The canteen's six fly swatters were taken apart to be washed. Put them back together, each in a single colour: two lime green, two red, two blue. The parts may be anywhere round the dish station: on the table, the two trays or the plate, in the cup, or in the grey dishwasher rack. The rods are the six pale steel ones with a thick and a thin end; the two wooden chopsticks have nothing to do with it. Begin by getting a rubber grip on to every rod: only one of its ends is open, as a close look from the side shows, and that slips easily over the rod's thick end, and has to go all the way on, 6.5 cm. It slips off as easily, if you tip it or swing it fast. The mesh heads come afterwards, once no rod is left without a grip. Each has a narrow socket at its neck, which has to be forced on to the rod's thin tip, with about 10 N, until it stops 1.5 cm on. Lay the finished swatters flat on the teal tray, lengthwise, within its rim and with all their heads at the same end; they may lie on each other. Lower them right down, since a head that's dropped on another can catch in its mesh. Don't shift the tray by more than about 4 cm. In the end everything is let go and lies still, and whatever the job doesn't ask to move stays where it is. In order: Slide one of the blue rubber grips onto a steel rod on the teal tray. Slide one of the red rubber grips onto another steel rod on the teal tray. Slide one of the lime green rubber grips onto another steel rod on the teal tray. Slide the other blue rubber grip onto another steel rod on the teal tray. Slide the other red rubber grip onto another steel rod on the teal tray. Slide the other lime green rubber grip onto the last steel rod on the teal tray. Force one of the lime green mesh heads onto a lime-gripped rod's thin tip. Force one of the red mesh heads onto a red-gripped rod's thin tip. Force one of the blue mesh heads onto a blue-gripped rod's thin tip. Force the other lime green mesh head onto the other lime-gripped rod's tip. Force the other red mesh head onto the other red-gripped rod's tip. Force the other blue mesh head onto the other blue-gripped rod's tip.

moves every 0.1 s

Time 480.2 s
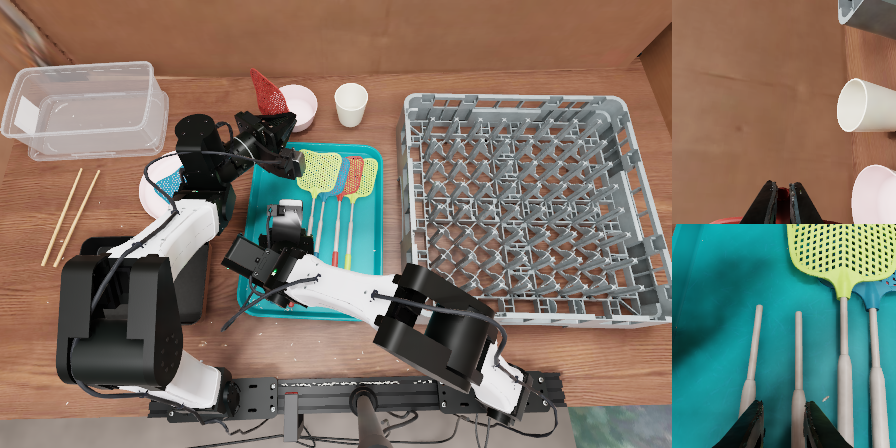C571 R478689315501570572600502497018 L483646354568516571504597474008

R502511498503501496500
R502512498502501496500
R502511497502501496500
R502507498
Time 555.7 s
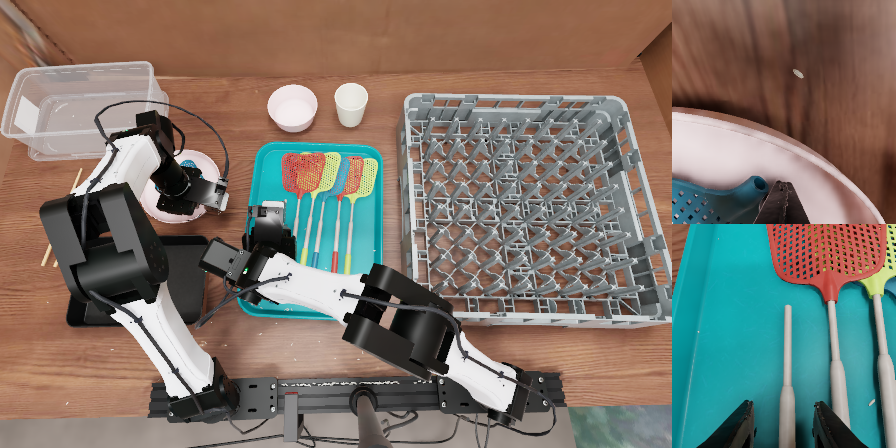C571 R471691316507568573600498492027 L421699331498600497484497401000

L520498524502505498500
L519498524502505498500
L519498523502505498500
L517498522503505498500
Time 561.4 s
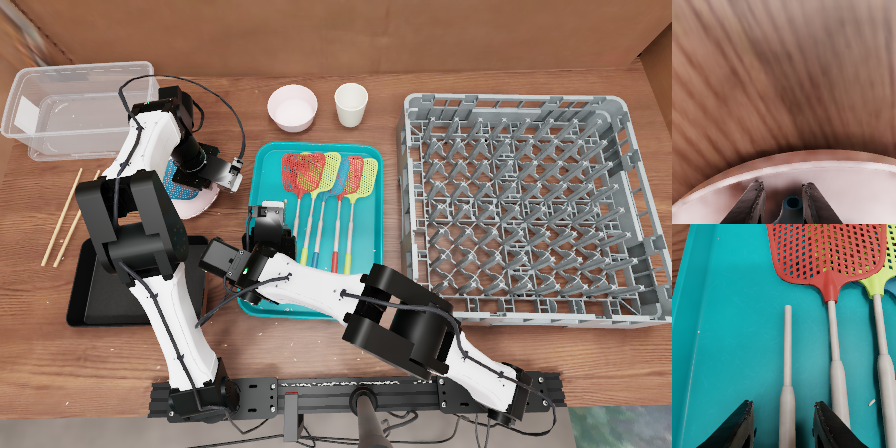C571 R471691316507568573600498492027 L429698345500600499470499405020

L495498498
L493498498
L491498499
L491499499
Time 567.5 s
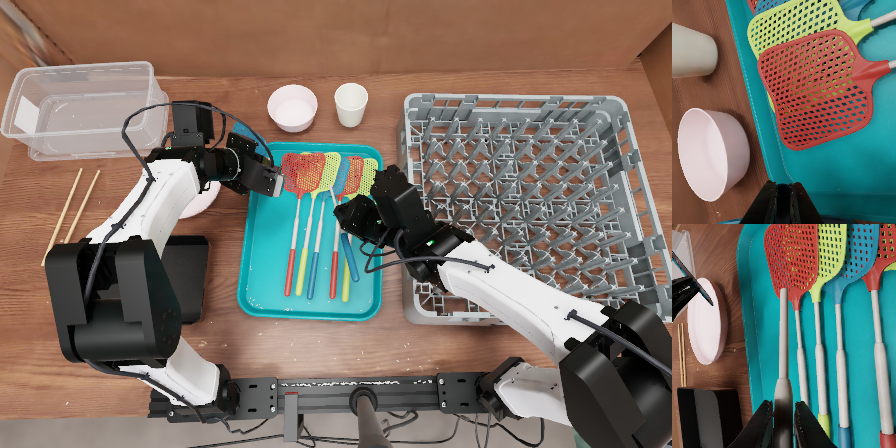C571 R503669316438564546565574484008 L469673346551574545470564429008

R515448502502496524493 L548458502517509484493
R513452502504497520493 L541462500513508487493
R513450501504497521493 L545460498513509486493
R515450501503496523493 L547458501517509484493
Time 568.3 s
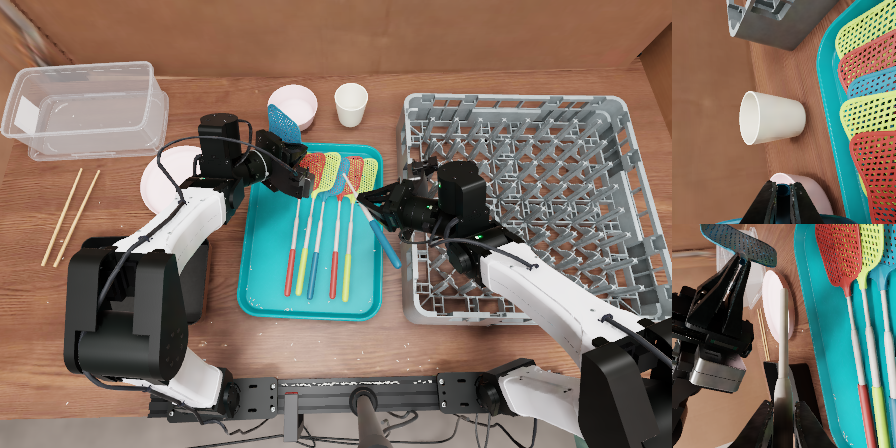C571 R513658318417539539532592477009 L488664348569546556482586452008

R508462501503497517492 L537466490510509488493
R506464502503497517492 L533465491512508488493
R507467504502498516492 L533465491512509488493
R505477502500498512492 L528469491509508491493
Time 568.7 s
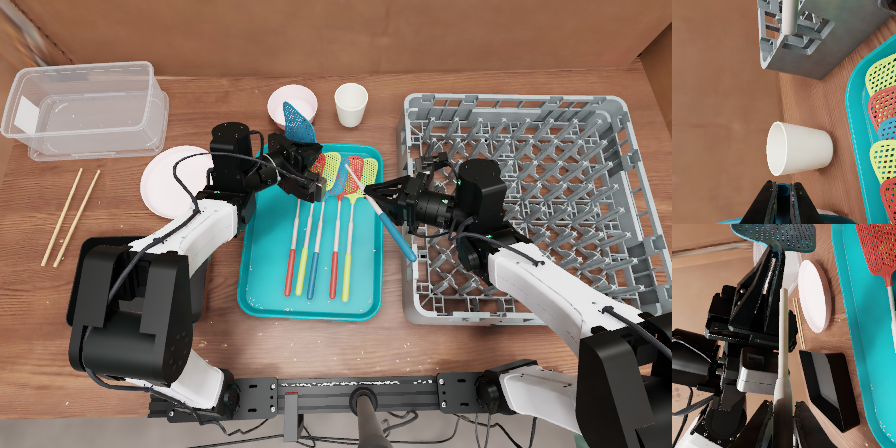C571 R515652319410525537517596476009 L495661346575534558489591460008

R503481503500499510492 L524472490508508492493
R501480506502499510492 L522474490509507492493
R501481507502500509492 L521475489509507493493
R502482507501501508492 L521477489508508493493
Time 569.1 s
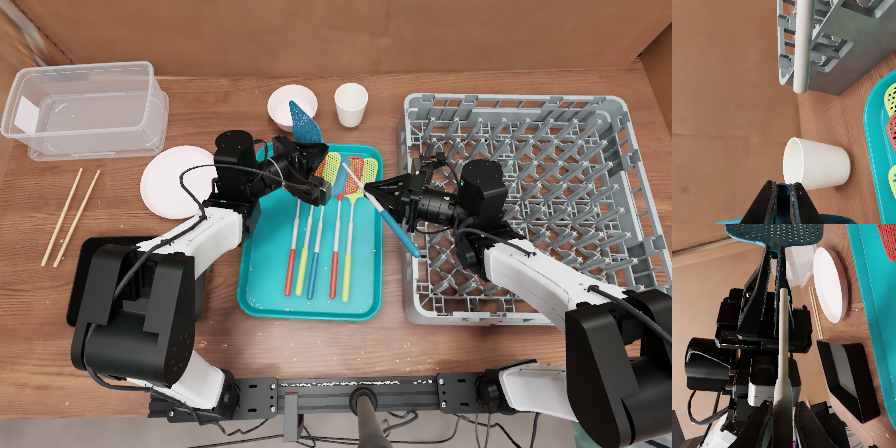C571 R515652320407517534508596473009 L498658345577525558494594467008

R502482507501501508492 L520478490508508494493
R502481508502501508492 L520478490508508494493
R502482507502501507492 L519482490506507495493
R503483505503502504492 L517484492504506496493
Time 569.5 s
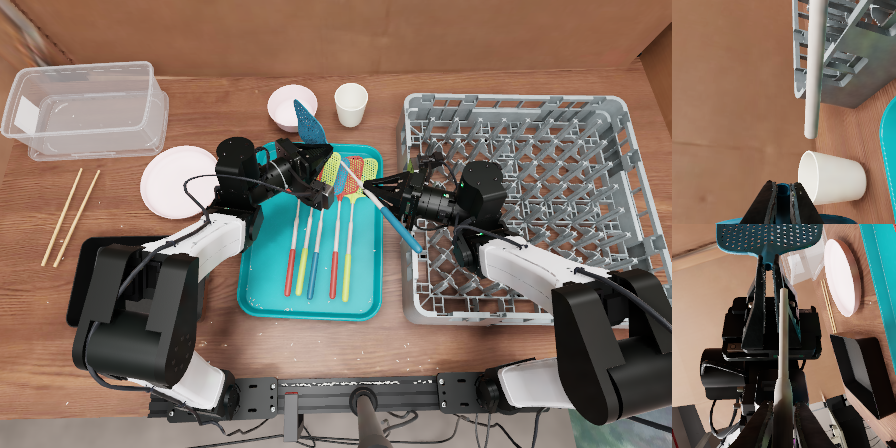C571 R514652321406512532502595470009 L500656343580519557498596471008

R503482505504502503492 L515486495503506497493
R504481505506503502492 L514485496504505498493
R504481506507503501492 L513485496505505498493
R504480506508503501492 L513485497504505498493
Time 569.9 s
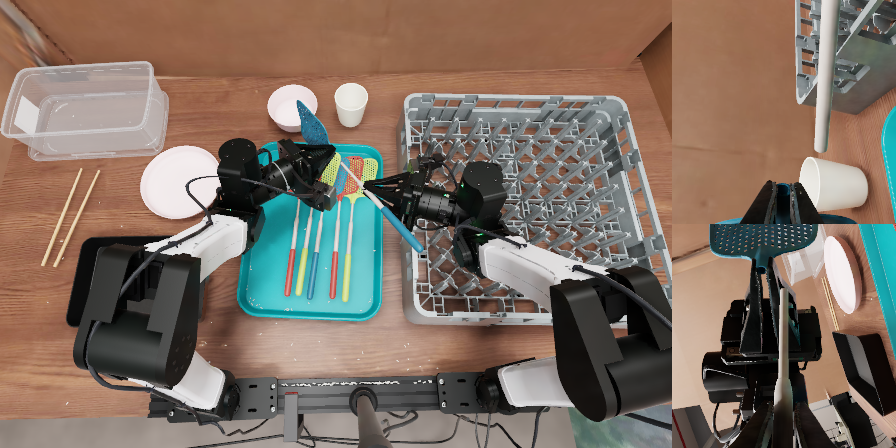C571 R515652321406511532501595468009 L502655342581518556499596472008

R503481505508503501492 L510488498503505499493
R502482504507502501492 L506489500503503499493
R501485504505502500492 L504489502503502499493
R501489503504502500492 L502490503503501500493
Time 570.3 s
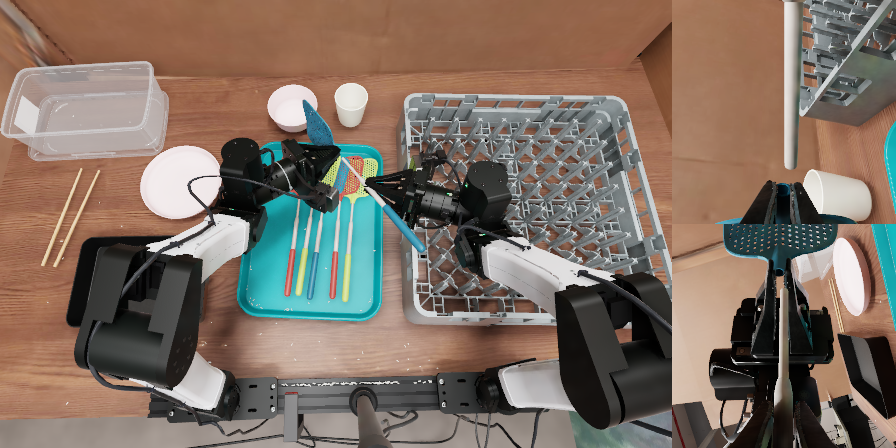C571 R515649321406509533499596472009 L503654341583516554499596473008

R500493503503501500492 L501492503
R500496503 L500496502
R499497502
R499497502
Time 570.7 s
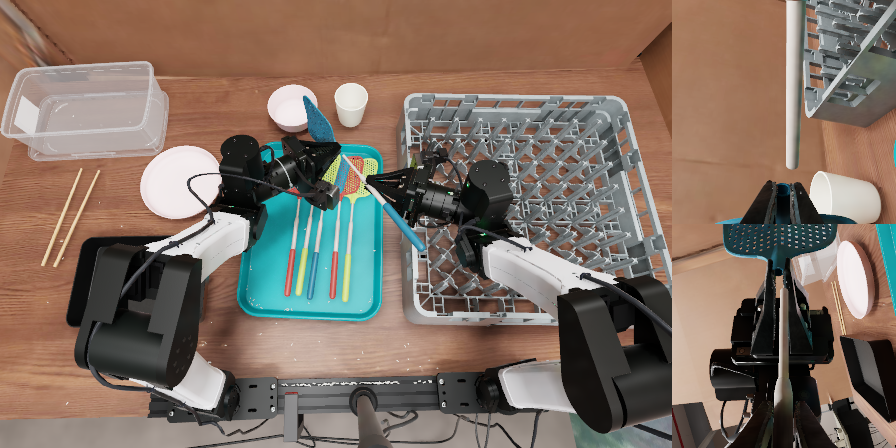C571 R515648322406509534499596473009 L504653342583515554499597474008

R500498502
hold
hold
hold
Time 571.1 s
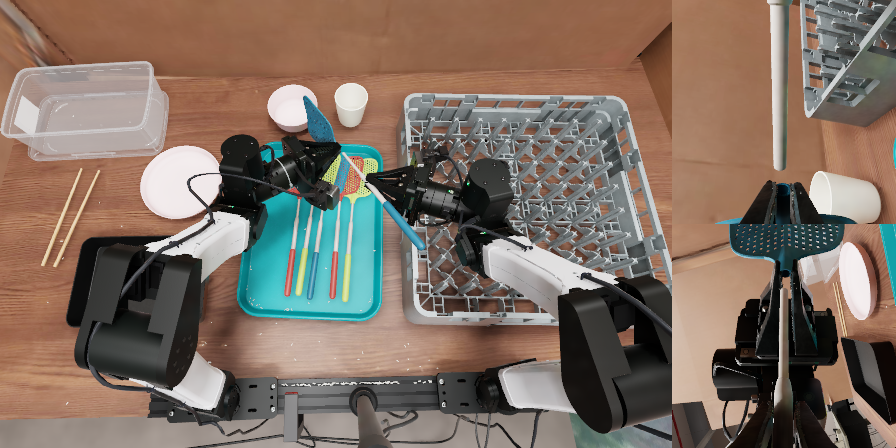C571 R515647322406508534499597474009 L504653342583515553499597474008

hold
L501499499
R500501500498500500492 L501498497500501499493
R500501500498501501492 L502498496499502498493
R500500500498501501492 L503498495499502498493
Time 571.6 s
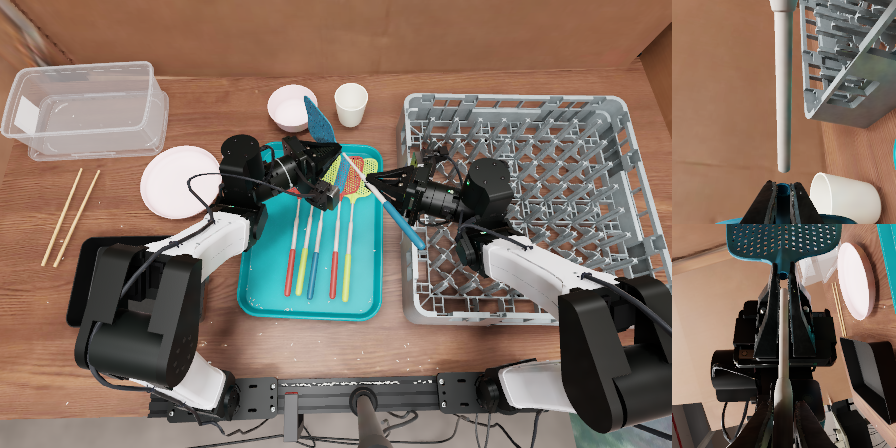C571 R515647322406509534499596474009 L504653341584515553498597474008

R500500500497501501492 L503498495498503498493
R500501500496500501492 L503498495498503498493
R500501499497500501492 L502498496498502498493
L502498497
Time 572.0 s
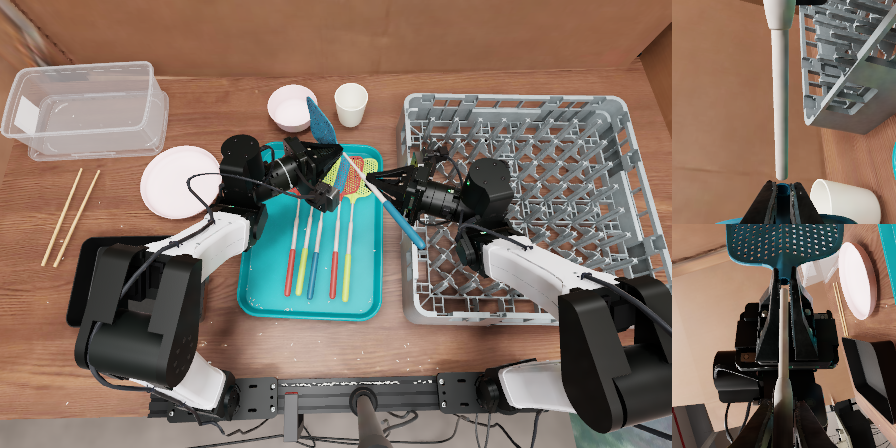C571 R515647322406509534499596472009 L505652341585515551499597474008

L501499498
L501499498
L501499498
L501499498
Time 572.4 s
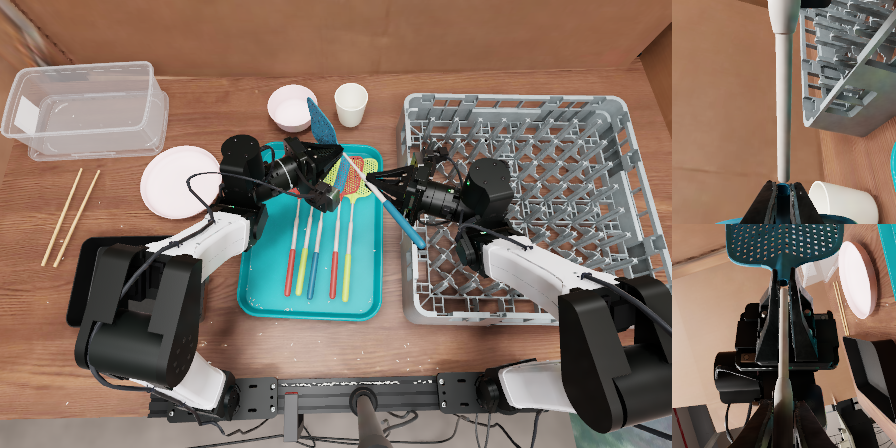C571 R515647322406509534498596471009 L505652340585515550499596473008

hold
hold
hold
hold
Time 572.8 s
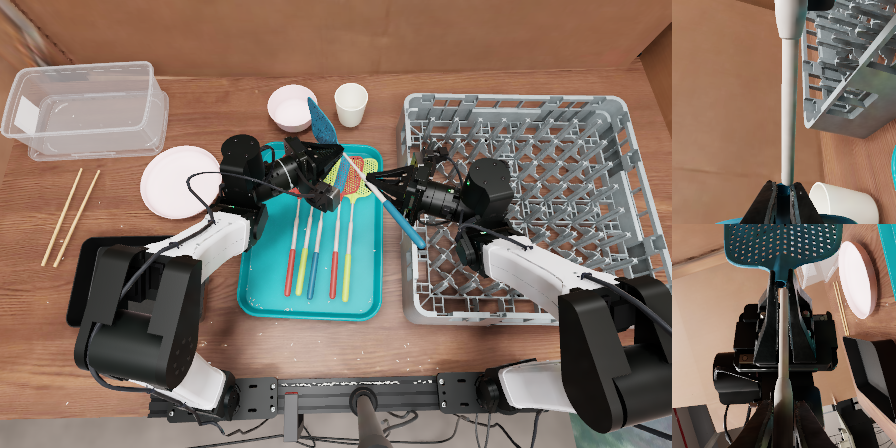C571 R515647322406509534498596471009 L505652340585515550500596473008

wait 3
R500501500502500499492
R500501500503500499492
R500501500504500498492
R500501499505500498492
R500501499505500498492
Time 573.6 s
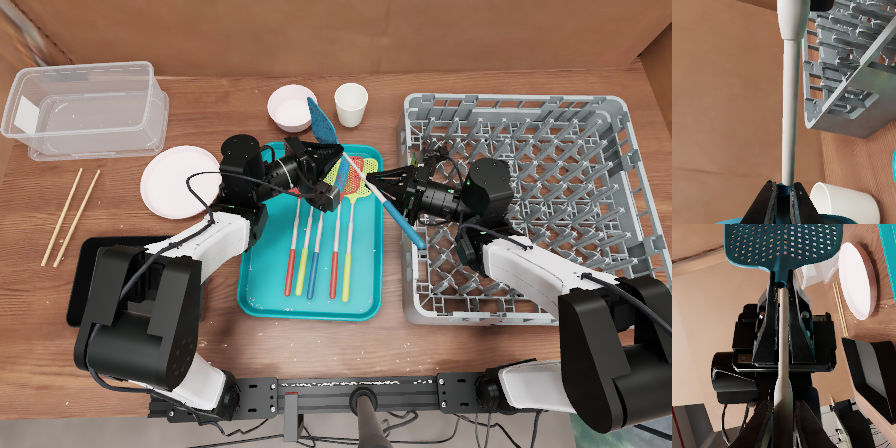C571 R515647322407509534499596473009 L505652340585514550500596473008

R500501499503500499492 L499502500
L499502500
hold
hold
